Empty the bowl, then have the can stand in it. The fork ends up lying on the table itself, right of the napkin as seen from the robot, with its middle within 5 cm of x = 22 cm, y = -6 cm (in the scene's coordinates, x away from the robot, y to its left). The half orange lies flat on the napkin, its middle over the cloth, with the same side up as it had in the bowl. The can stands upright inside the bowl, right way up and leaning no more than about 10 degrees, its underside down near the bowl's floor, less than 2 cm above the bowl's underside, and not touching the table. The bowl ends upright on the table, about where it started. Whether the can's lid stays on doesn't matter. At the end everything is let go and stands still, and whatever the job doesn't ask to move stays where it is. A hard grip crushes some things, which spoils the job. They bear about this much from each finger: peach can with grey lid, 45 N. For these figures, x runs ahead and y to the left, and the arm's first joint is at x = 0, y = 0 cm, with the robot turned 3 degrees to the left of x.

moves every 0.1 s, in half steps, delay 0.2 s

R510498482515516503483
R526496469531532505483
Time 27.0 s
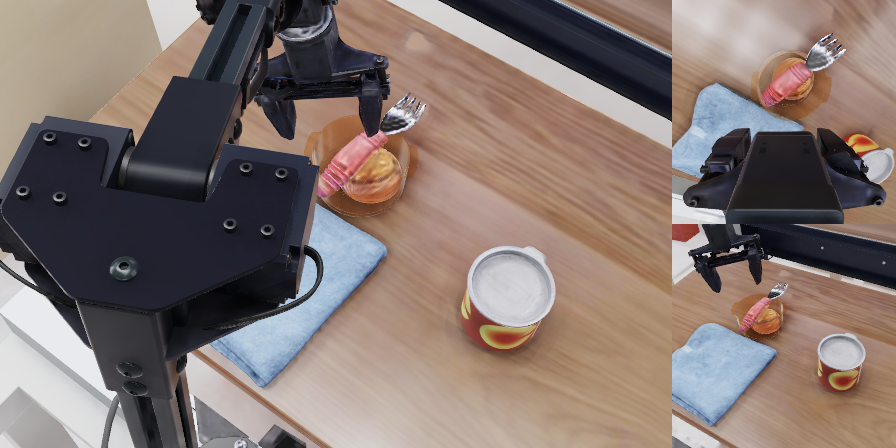C560 R496624342518598493402519508053

R537488453542542505489
R545482446549546504500
R542484445547542500500
R540484449544538500500
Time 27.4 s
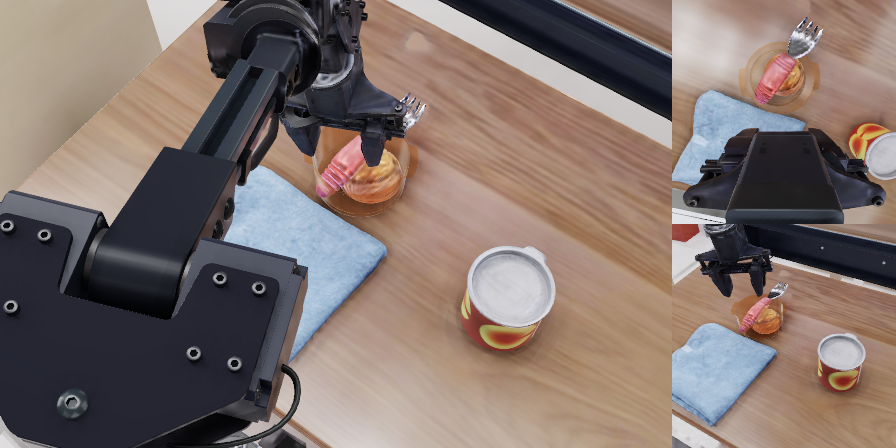C560 R501623335514598515406508534041

R526510469523522500500
R516532488508508498500
R508532498501502497500
R506528499496500498500
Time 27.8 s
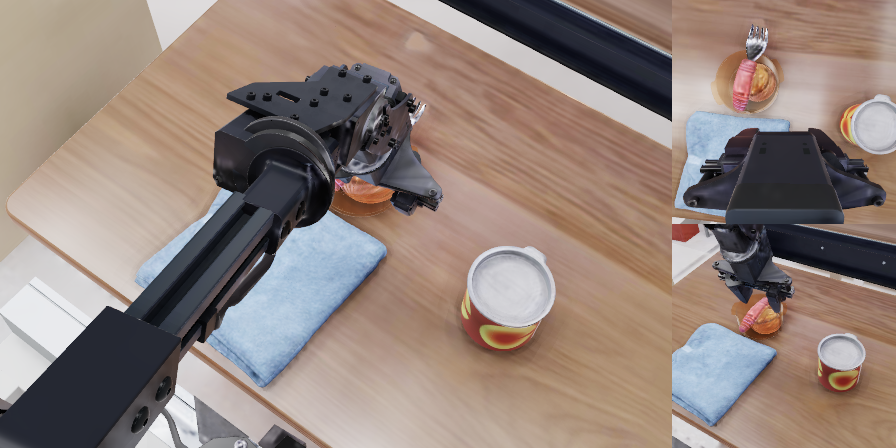C560 R505624328518593533414499551041

R507516500
R505508501
R507504500
R507504500
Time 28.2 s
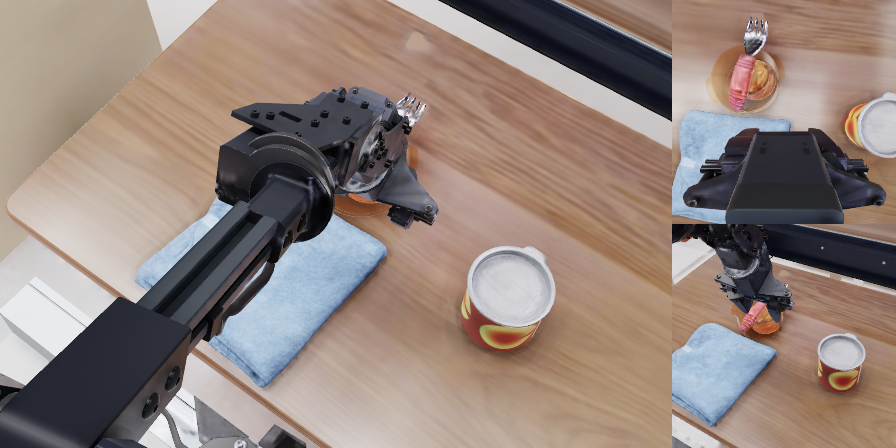C560 R505626328518593532414499550041

R507504500
R508504502
R508504502
R508504502
R508504502
R507504500
R505504501
R507502500
R508502502
R508504502
R507504500
R507504500
R508502502
R508502502
R507504500
R507504500
R507502500
R508502502
R508504502
R507502500
R508502502
R501514525498510497500
R495524547498520497500
R482536580499526498500
R479542598501534497500
R481546586499524498500
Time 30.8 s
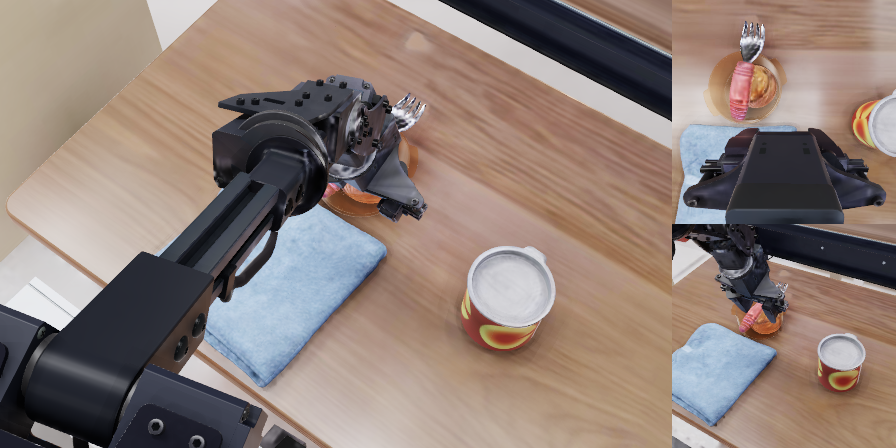C560 R504630335523593527424500564041

R489544564499516498500
R510544536499510498500
R522548522499504498500
R517536513
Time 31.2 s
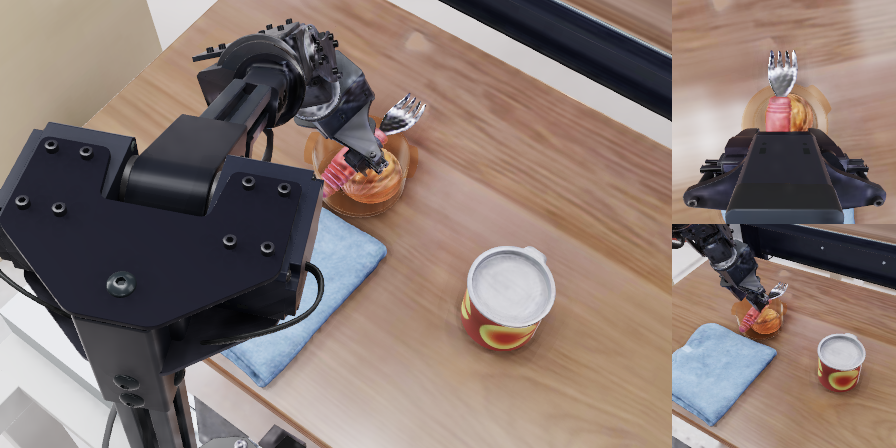C560 R501638348528593523433501574041

R510524508500502500500
R507510508501500502460
R507506508500500500460
R509504507502502499474
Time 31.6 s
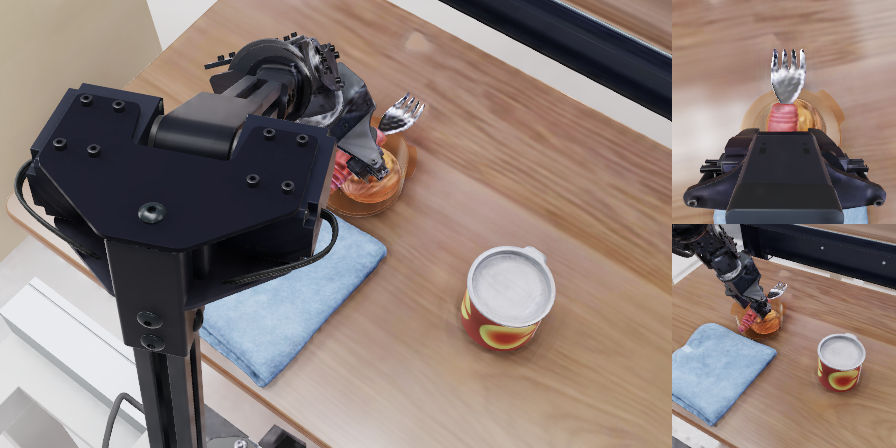C560 R502643350527593523433501575026

R508506502500502500491
R507506500
R507508500
R507508500
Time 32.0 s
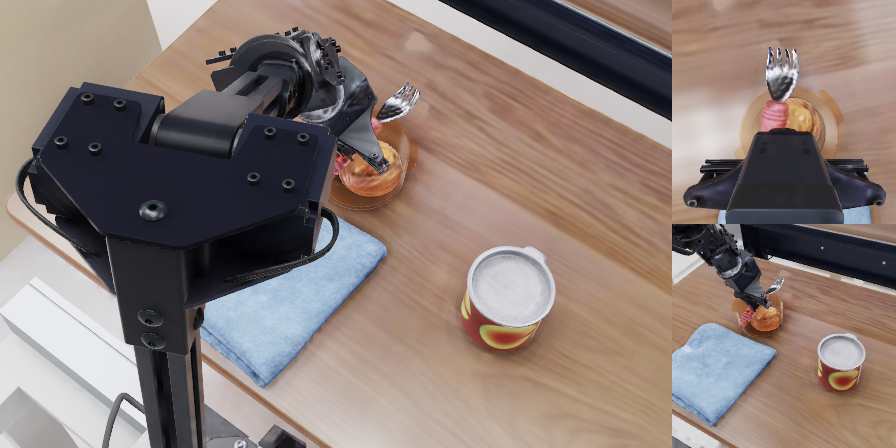C560 R502642351528593524433500575000

R507508500
R507508500
R507508500
R507508500
R507508500
R507508500
R507508500
R507508500
R507508500
R508506502
R507508500
R507508500
R507508500
R508506502
R508506502
R507508500
R507508500
R508506502
R509508499
R507508500
R507508500
R507508500
R507508500
R507508500
R507508500
R497484495500500500540
R487460489498500501540
R495442473498500501532
R506424466504500500513
R545448443
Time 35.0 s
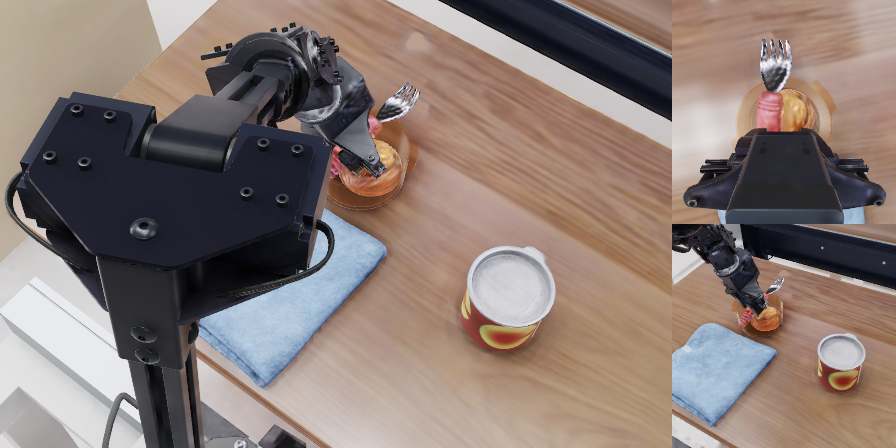C560 R500637348526594522433501575038

R577476425
R582492426501508497500
R565492445502506496500
R536494474
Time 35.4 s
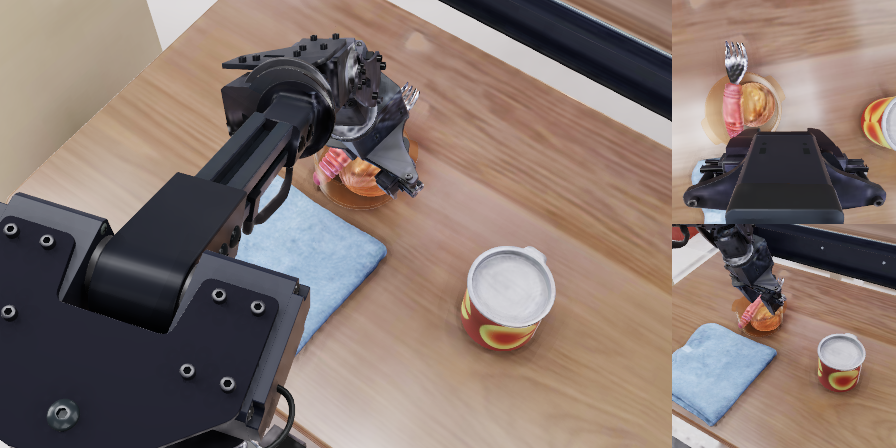C560 R510630334526594521434501575040

R516498491
R509498499
R507498500
R506498503
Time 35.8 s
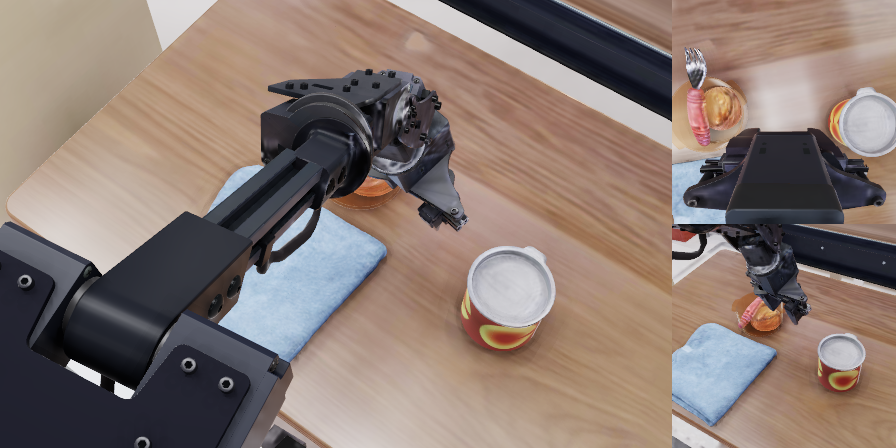C560 R514630331526594522434501575040

R506498503
R506498503
R506498503
R506498503
R508498502
R508496502
R504498502
R504498502
R505498501
R505498501
R504498502
R504498502
R505498501
R505498501
R505498501
R505498501
R504498502
R505498501
R503498501
R504498502
R503498521498502492500
R502498538493504488500
R492496570489506485500
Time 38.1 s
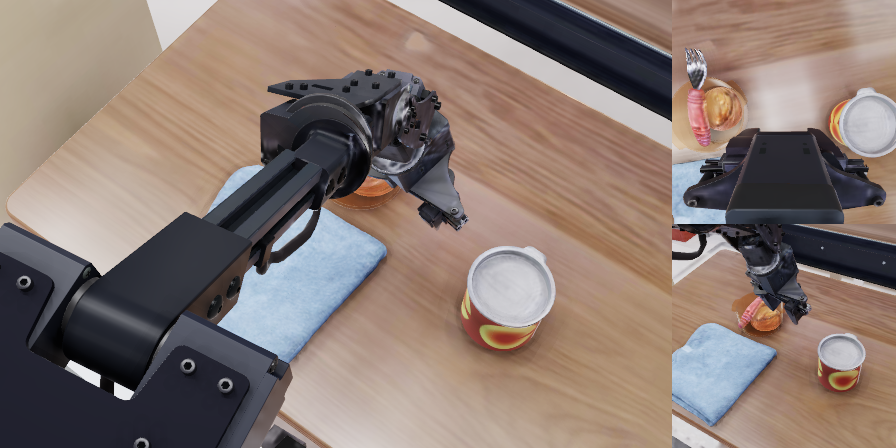C560 R514628333530593522435503576040

R489504588483510482500
R488506602480510482500
R488506607479512480500
R490516594484510481500
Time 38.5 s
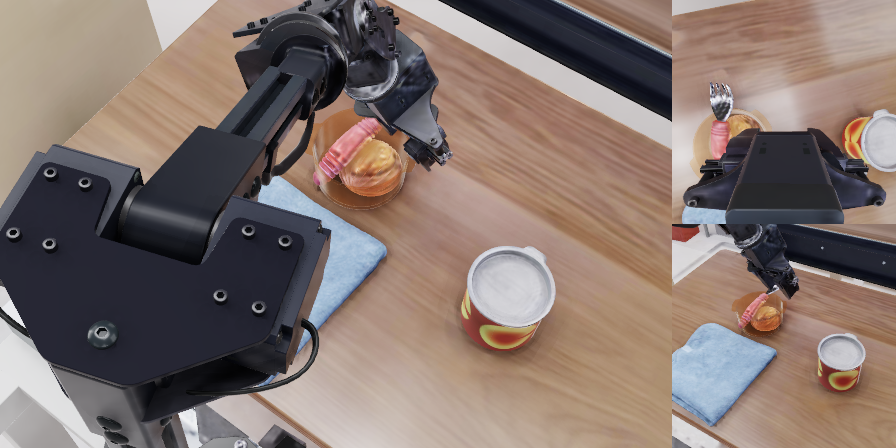C560 R513627349542590507444520580040

R491528579486508485500
R501546541490506492500
R509560516
R521556500
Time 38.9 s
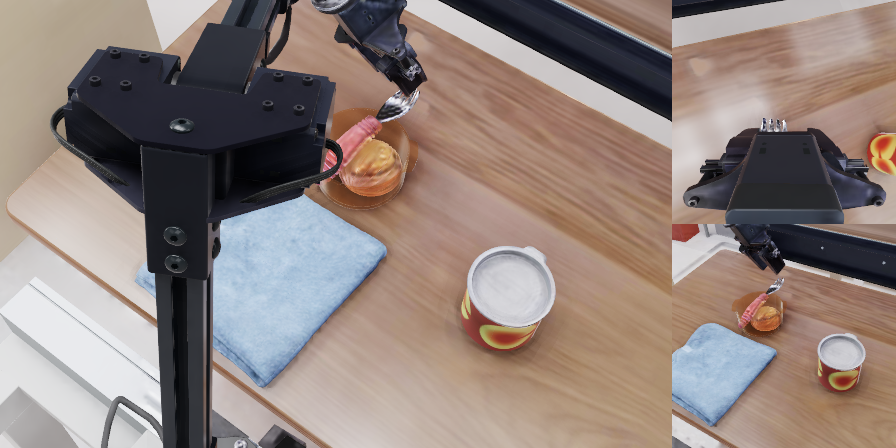C560 R511631361550587498450530581040

R525548495497502499500
R520534495
R511526498498502501500
R504518500498500501460
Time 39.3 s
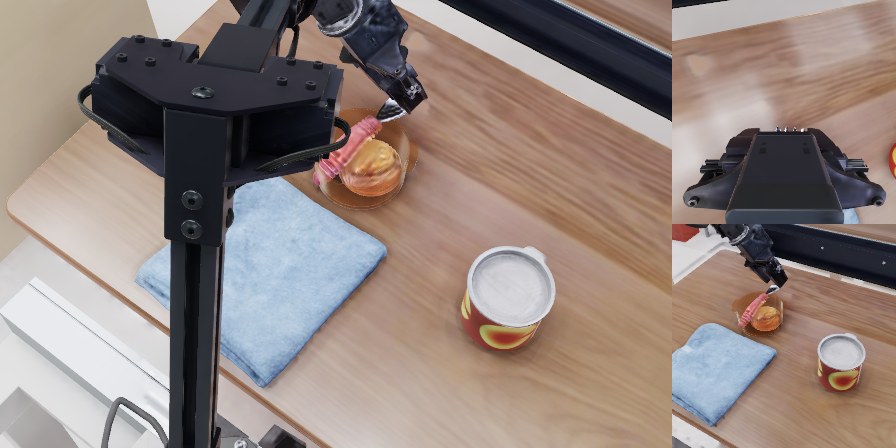C560 R514639362550587498451530582040

R504512500498500501460
R504508500498500501473
R504508500499500498473
R504508500499500498473
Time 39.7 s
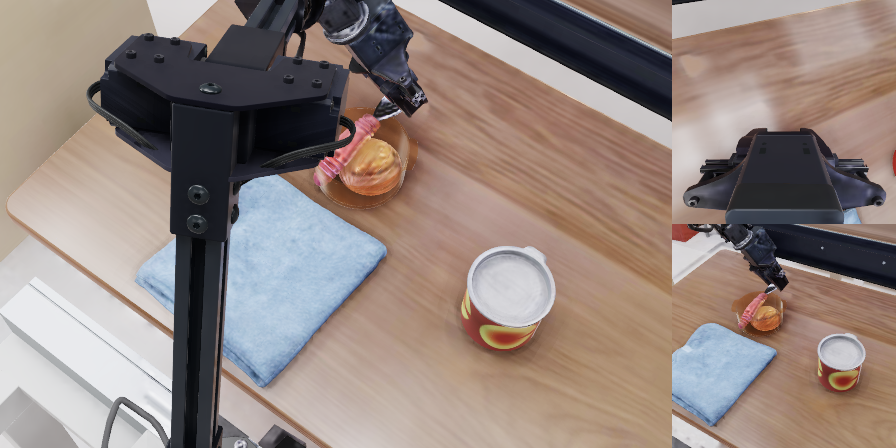C560 R514640362549587498450530581027

R504508500
R504508500
R504508500
R504508500
R504508500
R504508500
R504508500
R503508501
R504508500
R504508500
R504510500
R504510500
R504508500
R503508498
R504508500
R504508500
R504508500
R504510500
R504508500
R504508500
R504508500
R504508500
R504508500
R504508500
R504508500
R508492502499502514490
R511474503499504531490
R515464505504506542490
R516462507505506548490
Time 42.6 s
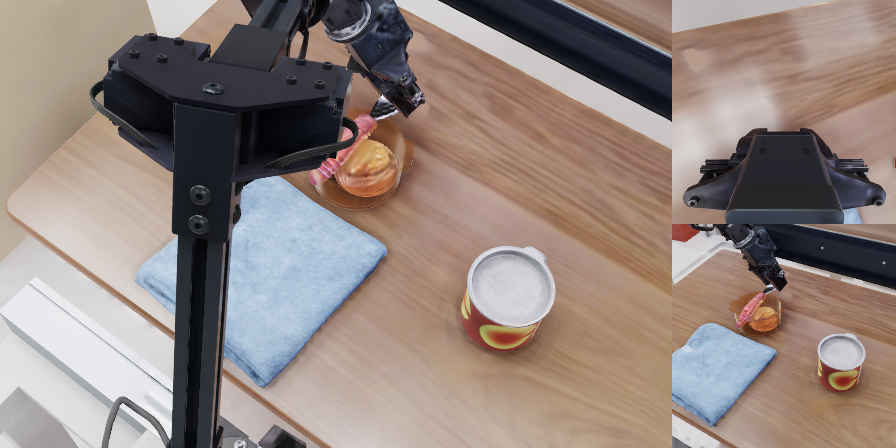C560 R512639362534594496445523580027

R516458507505506548490
R516458507506504545490
R514476504504504523490
R513496502
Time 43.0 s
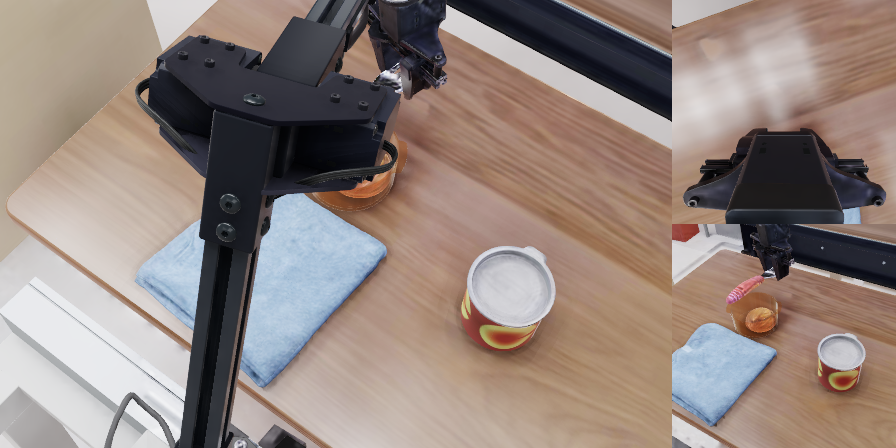C560 R512632363502600498442503582027

R507502500
R504502500
R504500500
R504502502
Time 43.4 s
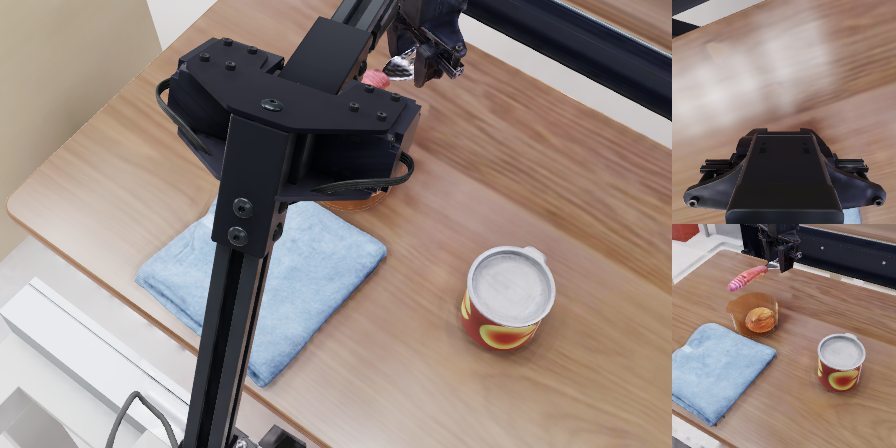C560 R514630363501600500444501583027

R505504501
R504502500
hold
R504502500
R503504501
R504504500
hold
R504500502
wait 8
R504500484499508503490
R510500469499518503490
R512502449500528500490
R516494437502532499490
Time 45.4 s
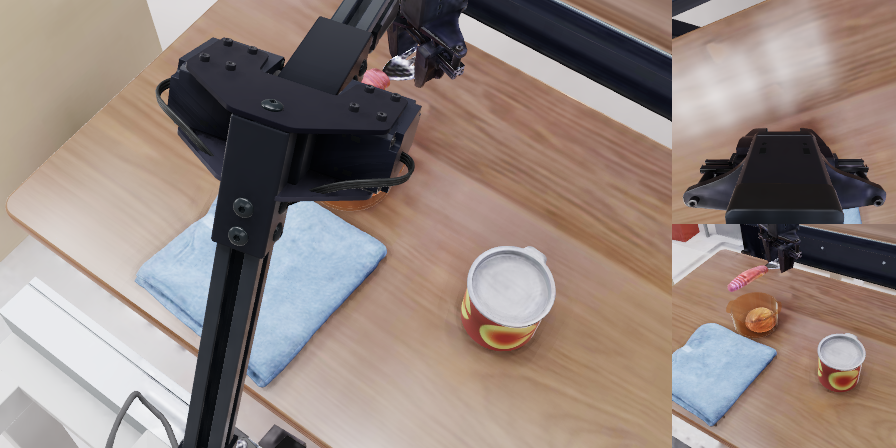C560 R514632360499600496447503585027

R518492413503544501490
R521494393503556501490
R522496380503560501490
R523494382502558499490
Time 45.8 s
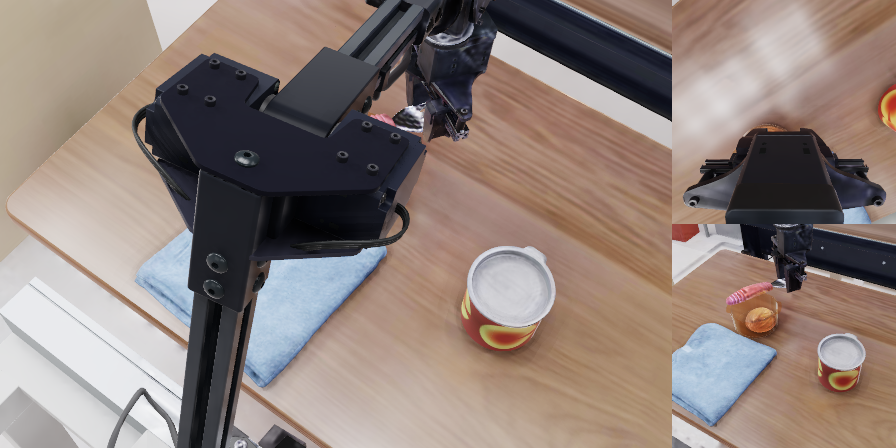C560 R518632344498600497476503597027

R522496380502558499490
R522496383503558498490
R522496383502560499490
R522496383502560499490
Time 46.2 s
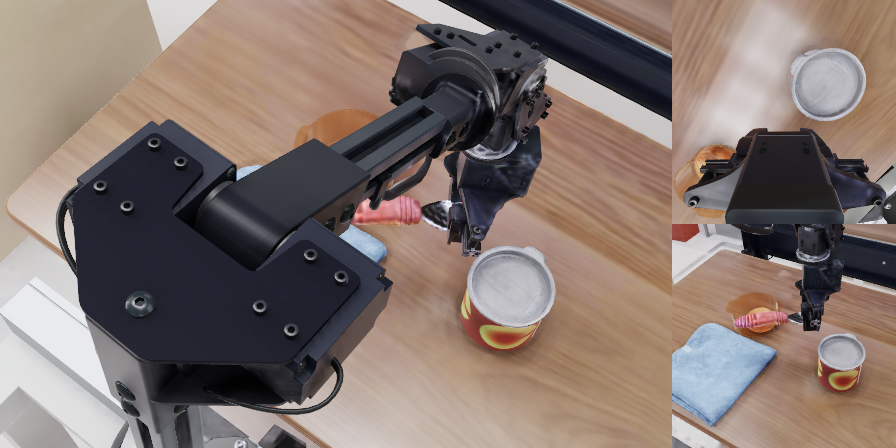C560 R523632317497600498522503597027

R523502385501560497490
R522508383501560497490
R517536414502542499490
R511562443501526497490
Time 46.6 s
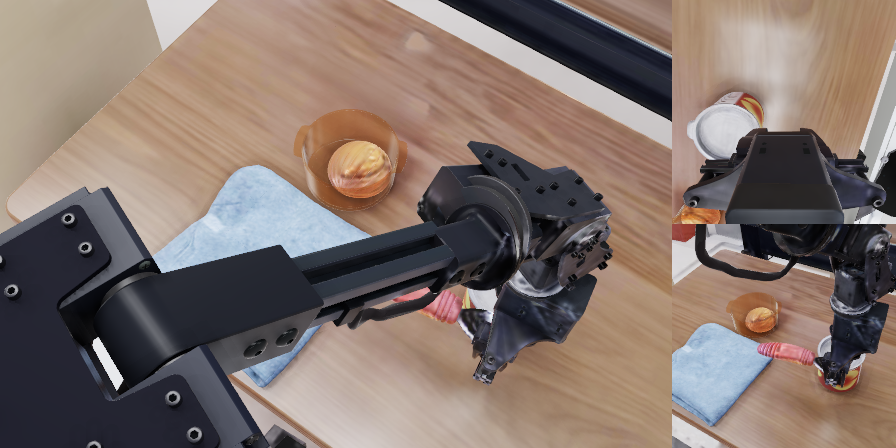C560 R528633294498600499559502581027

R500574472500512500490
R493576488
R493560495
R494546497
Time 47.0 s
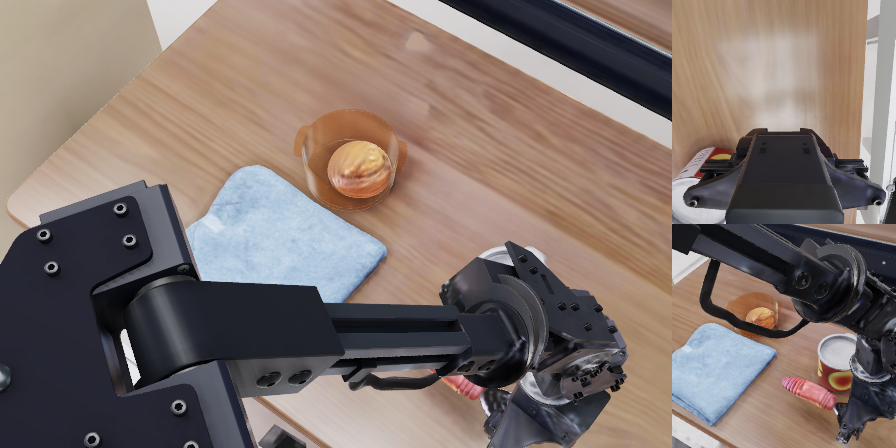C560 R530646290501600501566499575027

R496532498498498504490
R494524497
R496512498497498499514
R496506498499498498514
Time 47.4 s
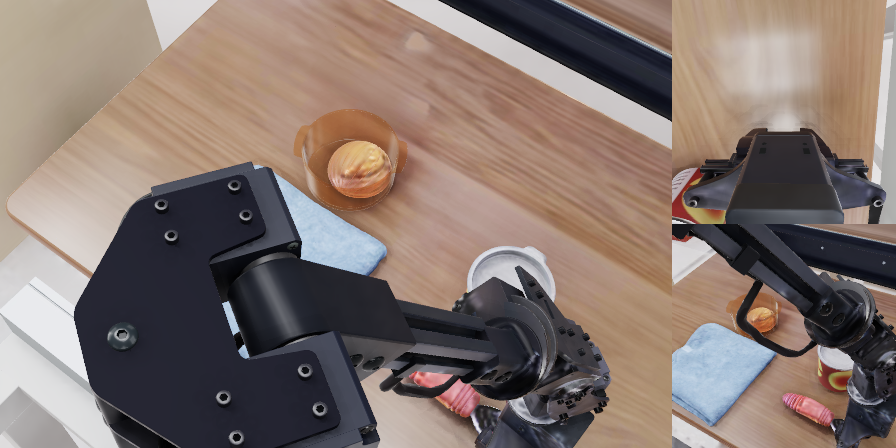C560 R530651289499600500566501575027

R497504499500498500512
R497502499
R496502498
R497502499
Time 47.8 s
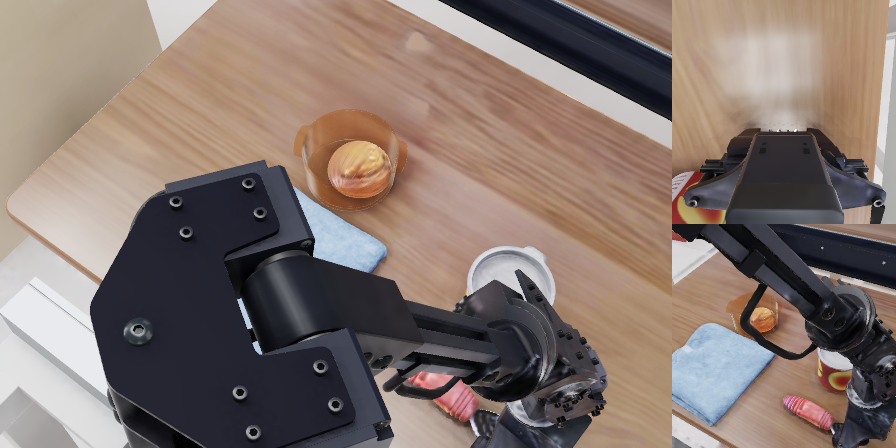C560 R530651289500600500566500575038

R497502499
R496504498
R496502498
R496502498
R499504498
R497502499
R495502499
R497502499
R496502498
R497502499
R496504498
R496504498
R497502499
R497502499
R497502499
R496504498
R496504498
hold
R502472499
R505444497497500499500
R500420516495498491488
R494406538494494482488
R467434578488486472492
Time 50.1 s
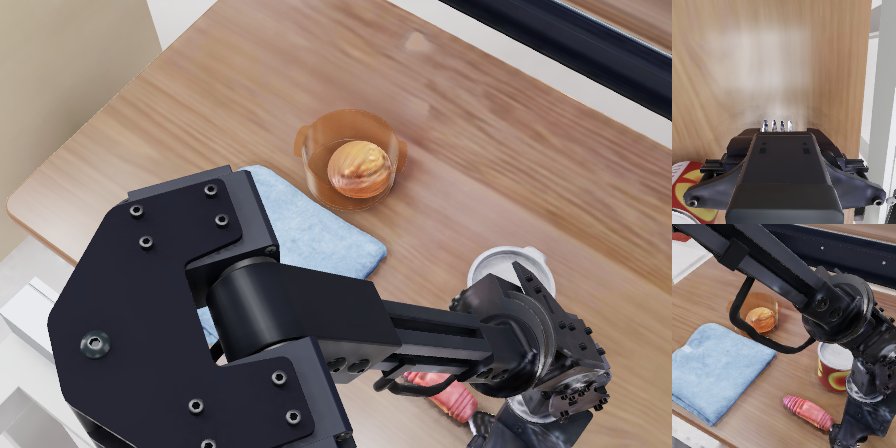C560 R528644289497600496566505575036

R445466604482482462500
R427482617480474463500
R423484614479476464500
R424484616479478464500
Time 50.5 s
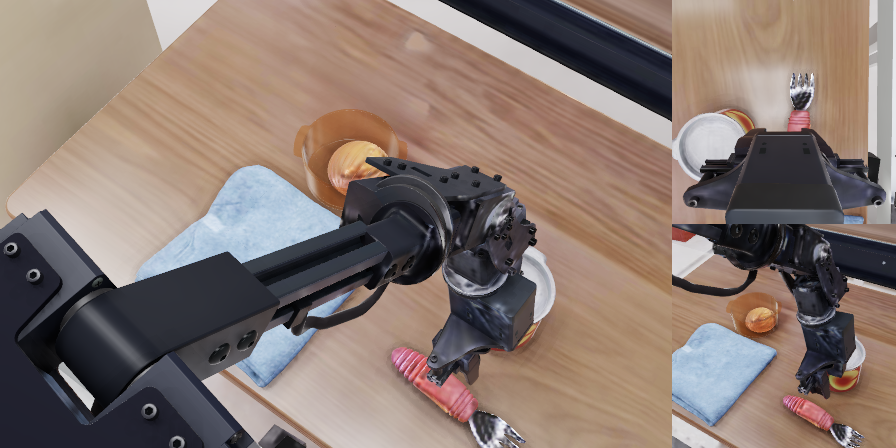C560 R519634306522596484560499580029

R422490616477478465500
R426492611478480467500
R428492607479480468500
R445494581483486475500
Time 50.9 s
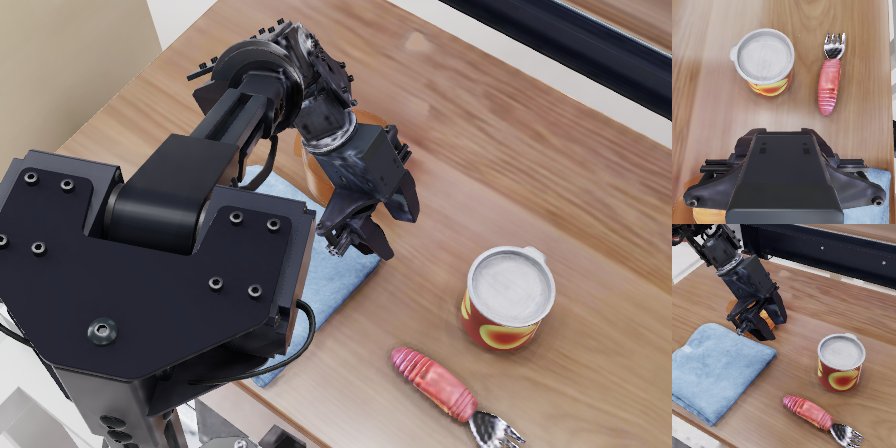C560 R505630328549583474550498587029

R458498559489492481500
R480518530494498490500
R494536510
R500536500498500501500
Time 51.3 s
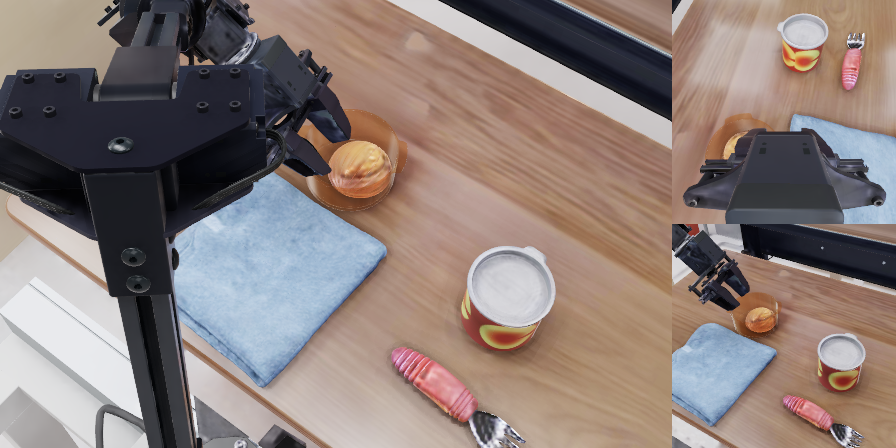C560 R497630340561573469544501590029

R499528498499500503500
R498516497
R501506497
hold
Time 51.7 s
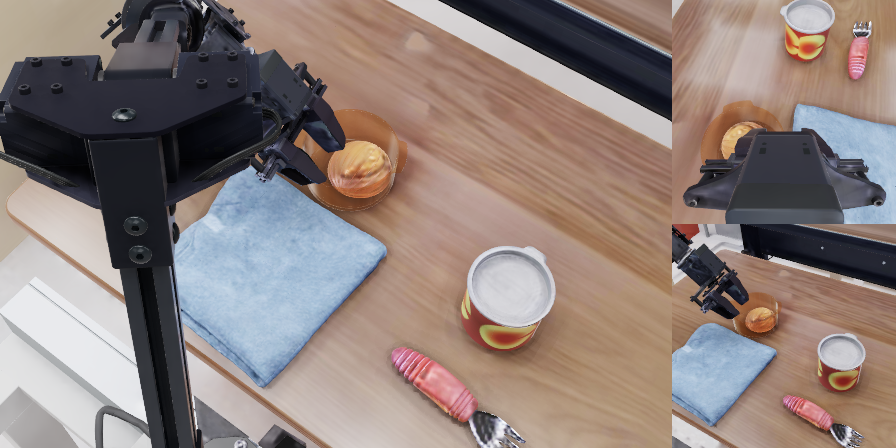C560 R497634340561573470543501590029

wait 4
R508516498
R514528496501502497500
R517534493
R513532495
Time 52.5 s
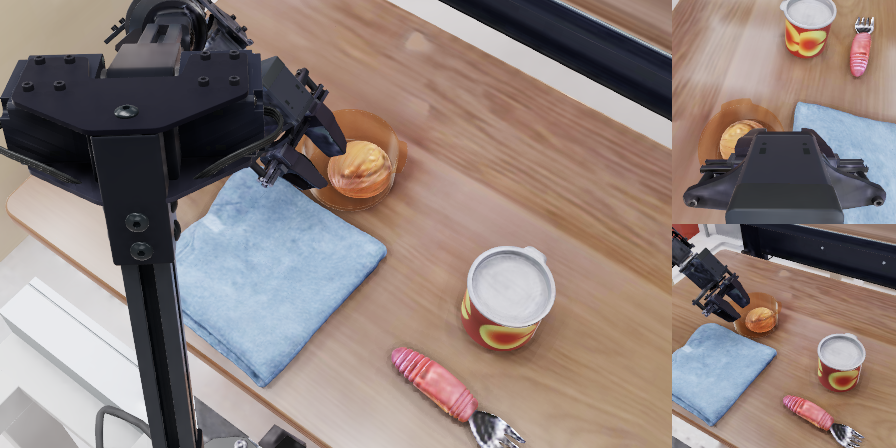C560 R498638340561573470545500590029

R505526497
R498518497499498503500
R498508497499498503471
R499504498498500501471
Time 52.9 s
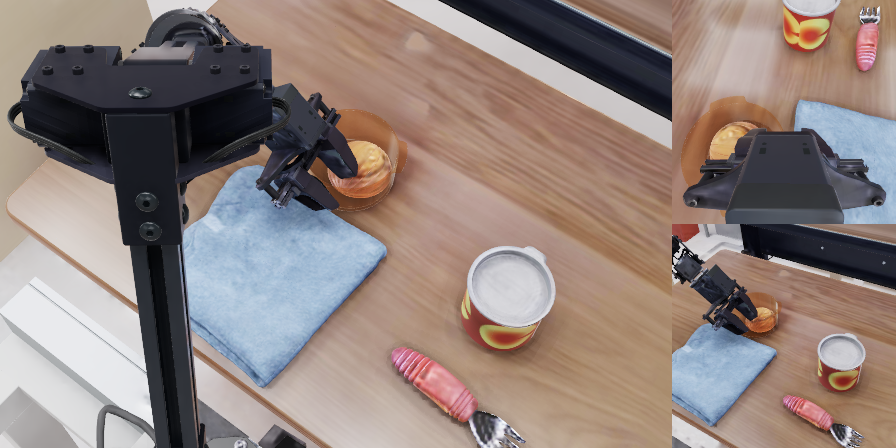C560 R499643339561573470544500590029

R498502501498500501484
R500500500500500500495
R500500500499500498495
R500500500498500501495
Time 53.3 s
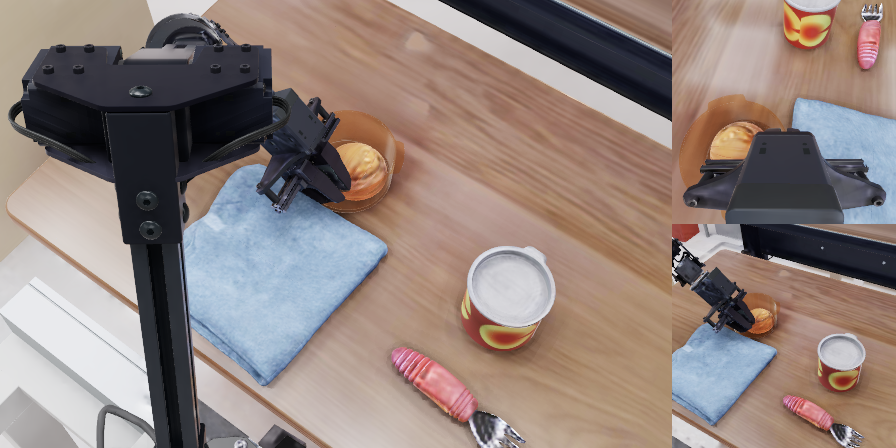C560 R499643339561573470544501590006

hold
hold
hold
hold
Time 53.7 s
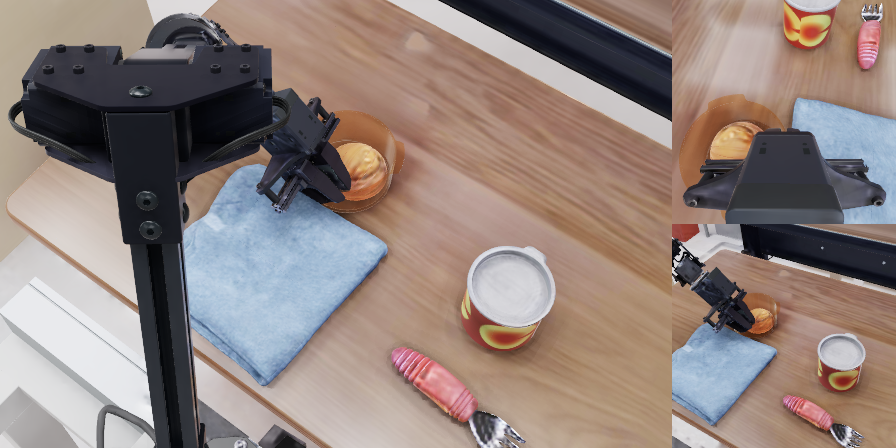C560 R499643339561573470544501590006

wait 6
R498476504
R495450507499500503495
R454444497500500516495
R414448483505500527495
R384456473505500536495
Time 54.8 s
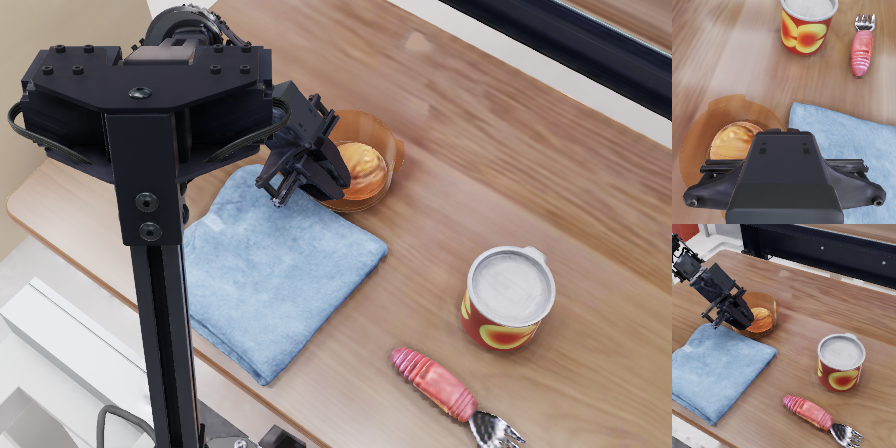C560 R497639338556575464547507588006

R368466461503500545495
R369470454503502545495
R369468451504502542495
R367468451502502543495
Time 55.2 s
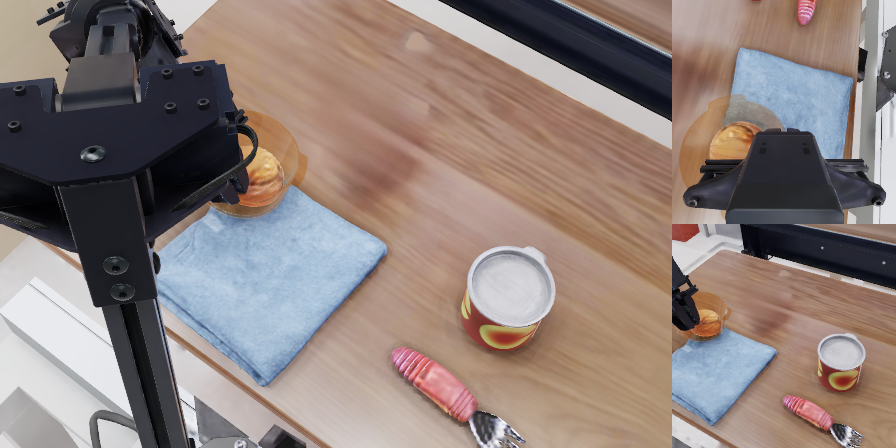C560 R472633331529589464545520587006

R369470451500502544495
R381472456502500550495
R397474463504498554495
R444480484505500560495
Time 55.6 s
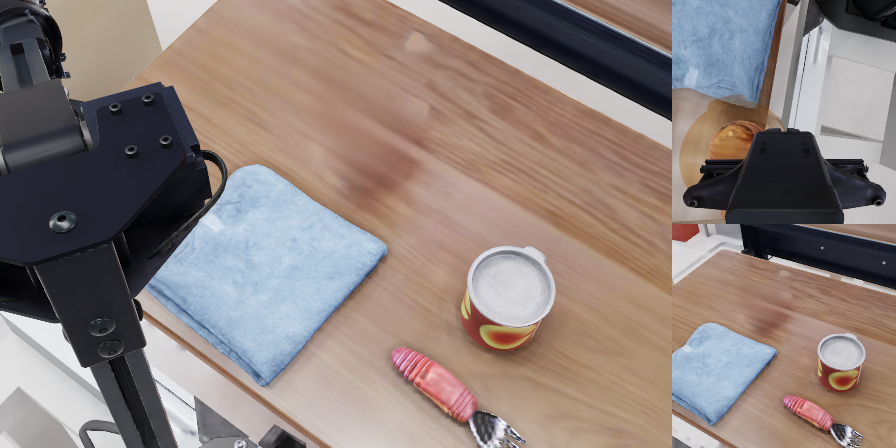C560 R445629321498592462540536584006

R484484500507504563495
R541488506506510566495
R575488505505506571495
R600488501503508572495
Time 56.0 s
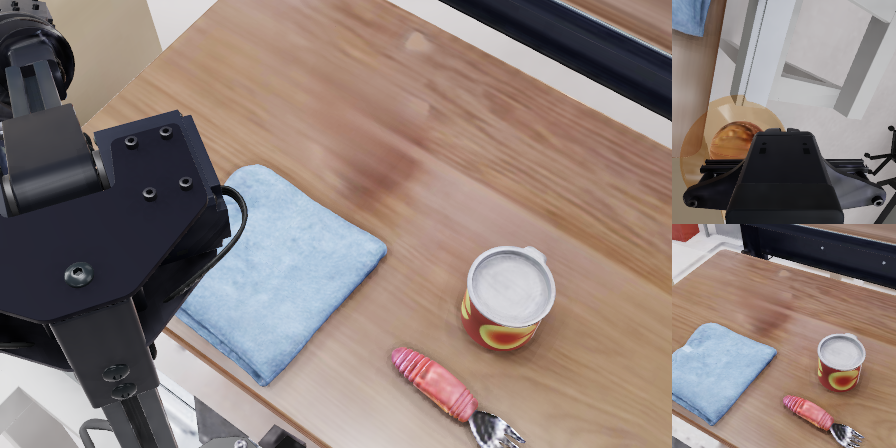C560 R441627319450578463515549586006

R611488500503508572495
R615494498501508573495
R612502497500506574495
R586500505495504535495
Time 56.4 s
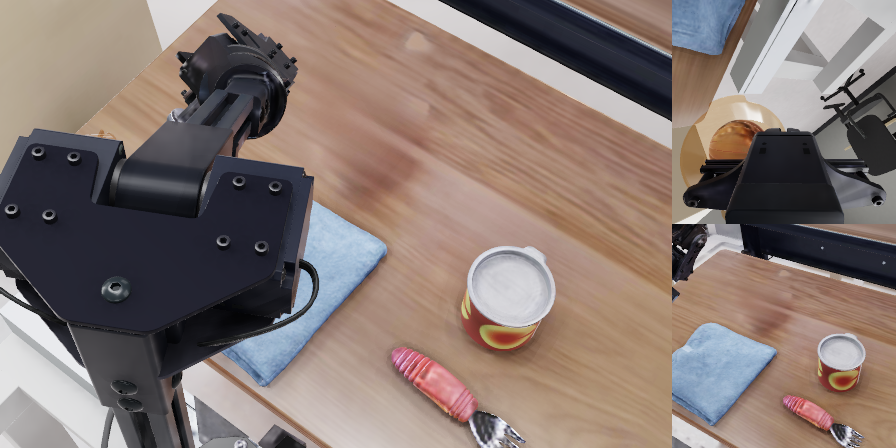C560 R462624319416542467488547588006

R563496512493502495495
R533492517496492458495
R519494524502488432495
R524490532509488425495
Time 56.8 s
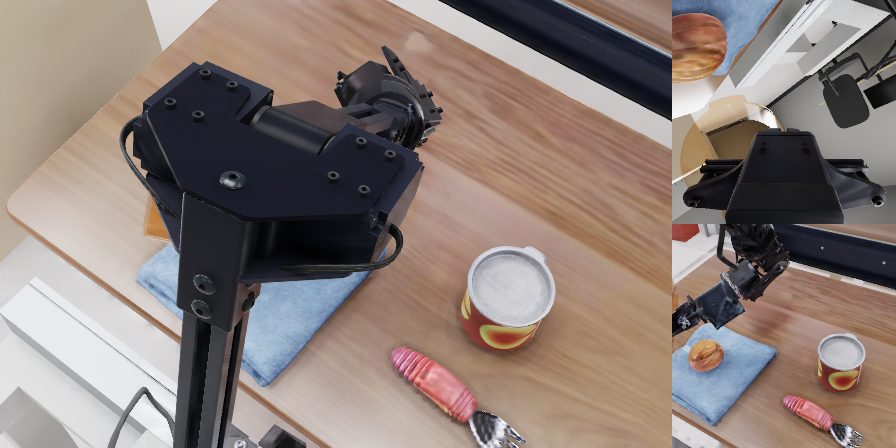C560 R474625321419546464493554584006

R532482535509490425495
R540486537511494424495
R541486538511492424495
R537494539509492425495
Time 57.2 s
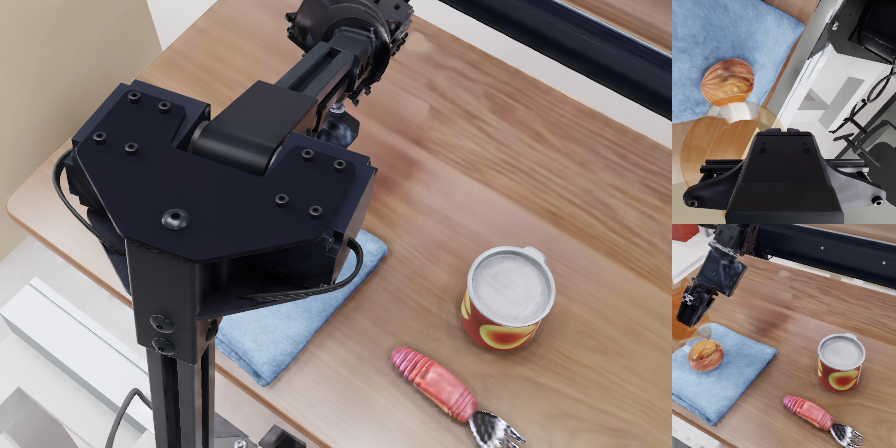C560 R482625326452578460515552584006

R534504538510492427495
R532512535510490427495
R532516535508492426495
R525534531507492429495
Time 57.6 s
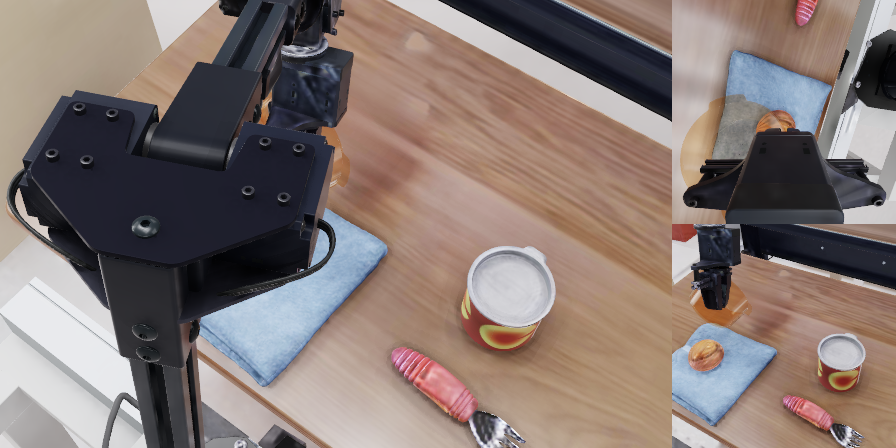C560 R493626333511593464538529588006

R520552530507492429495
R512556521504492440495
R508556514501492451495
R502548508500494472495
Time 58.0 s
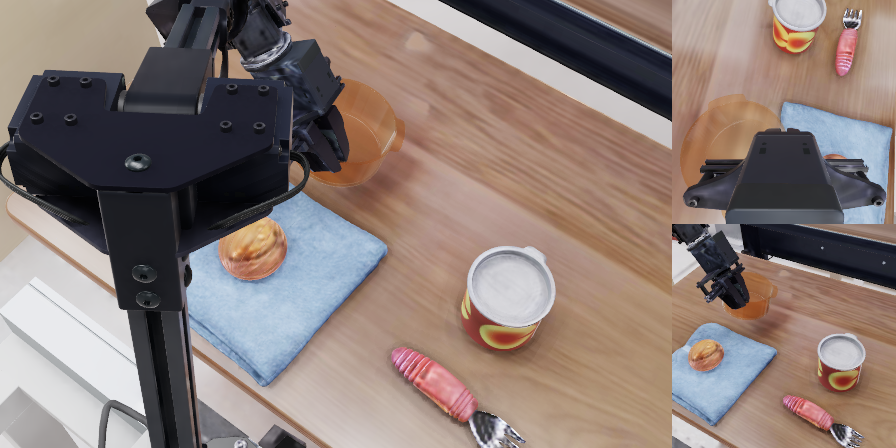C560 R499633339551580469545506589006

R497544502498496492495
R498528501500500500495
R501518497
R499508498501500502521
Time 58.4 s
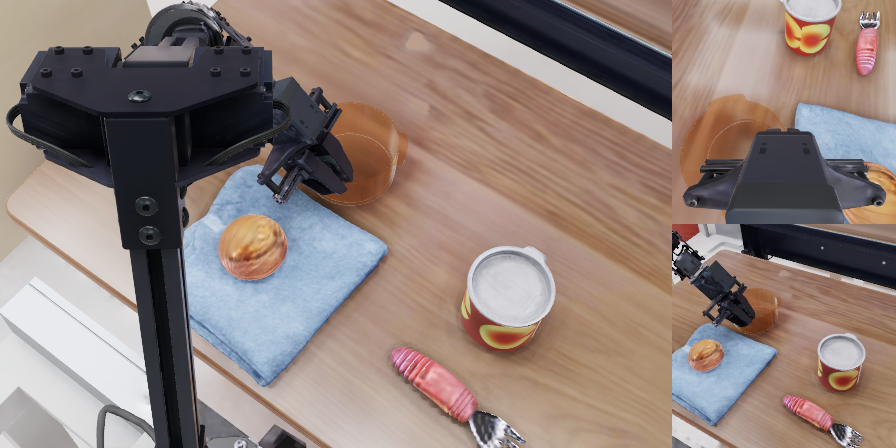C560 R499642340561573469544501590006

R497502499501500502521
R498498501500500500515
hold
hold
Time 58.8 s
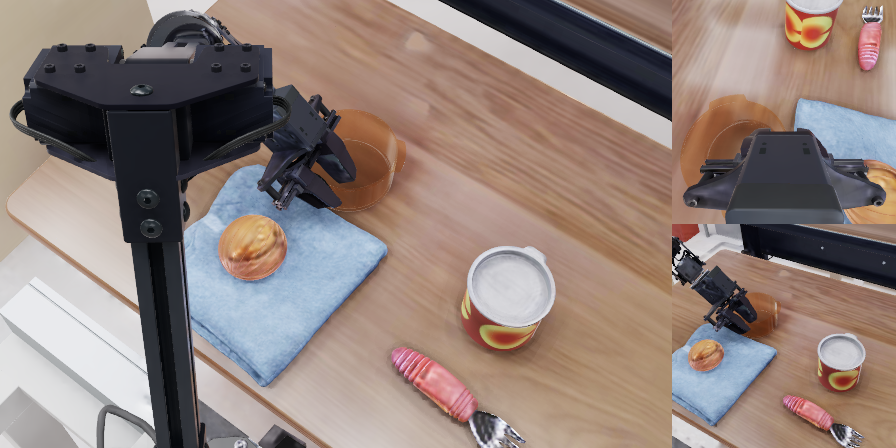C560 R499643340561573469544501590023

hold
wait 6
R493474504501500502500
R484450509500498504500
R510436494499486514510
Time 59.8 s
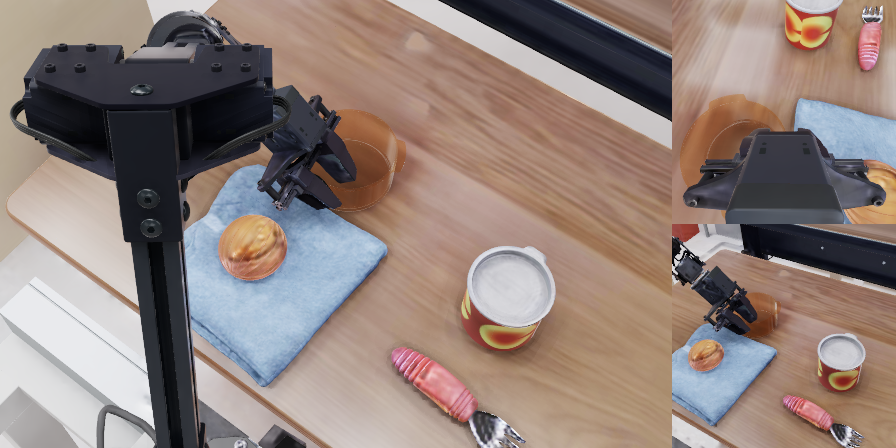C560 R499642339561572468544503590023

R534426482503474524510
R556448460505462532506
R571476442503454537500
R573482431500454539500
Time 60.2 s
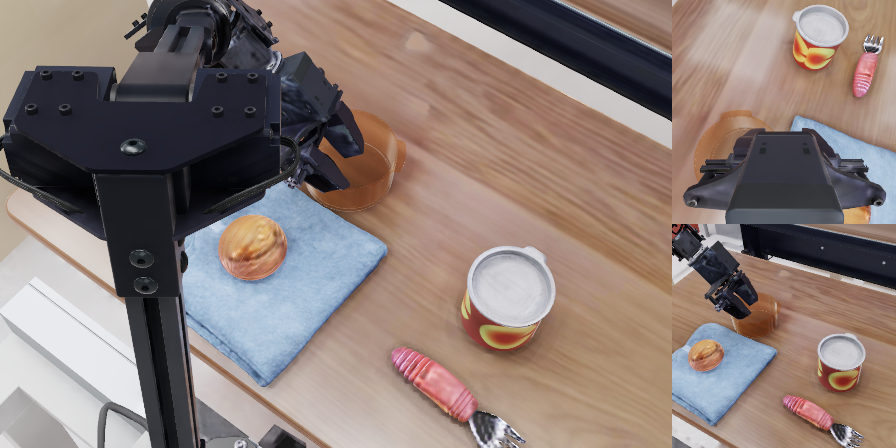C560 R504631337554582479523510597031

R574482433502454538500
R574482436503454537500
R574482433502456538500
R575482435502458536500
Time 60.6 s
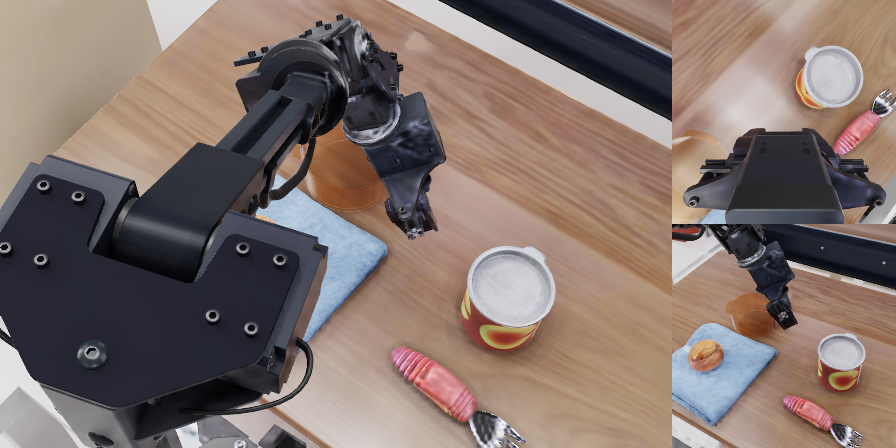C560 R519630323526596494473513595031

R576482437501458534500
R564482446501466530500
R552488458500476523500
R528514477498488513500
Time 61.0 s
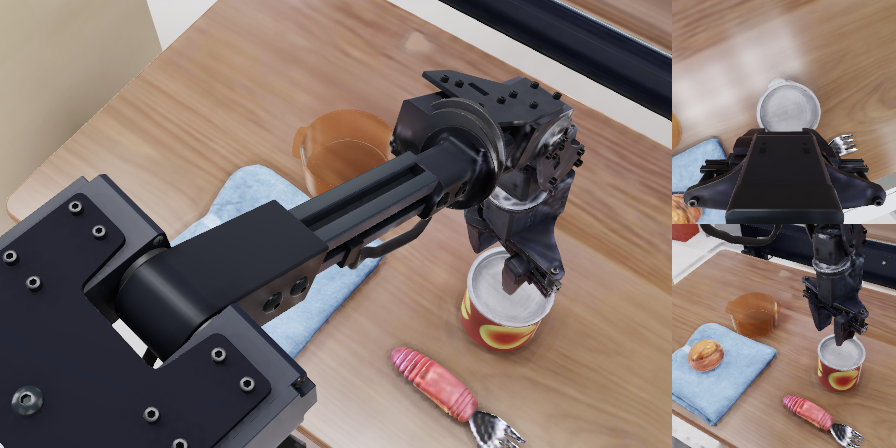C560 R530626313506600501444503583031

R510534494
R502536499
R497530499498498501500
R497514499
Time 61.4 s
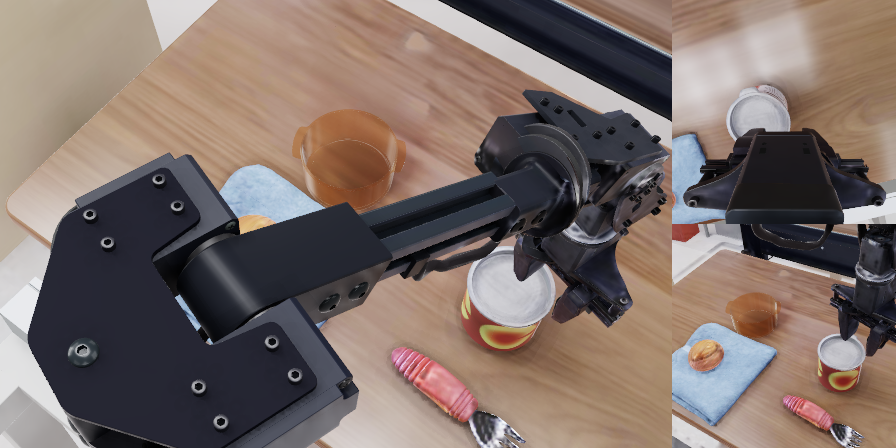C560 R534631310501600500440500580031

R497506499
hold
hold
R500516500
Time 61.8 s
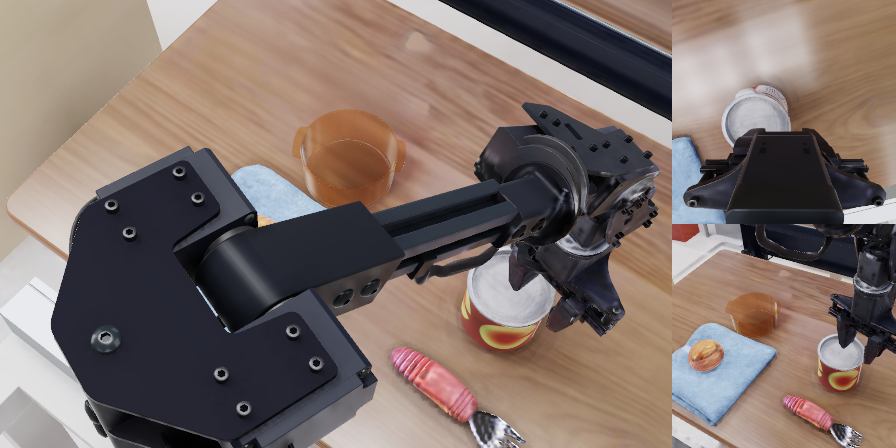C560 R534632310501600500440501580031

R498530501
R496536500
R497536502
R498526501
R497518499
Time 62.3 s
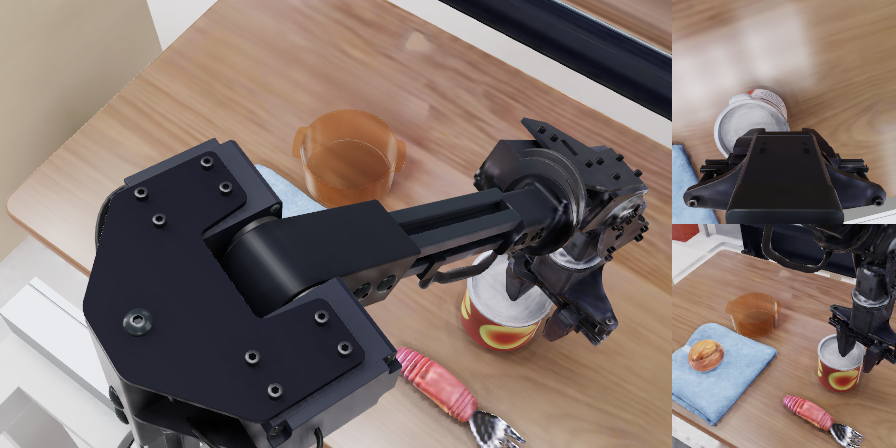C560 R535638310502600500440501580031

R497510502500498500469
R498504501500500500469
R498502501500500500481
R498502501500500500493
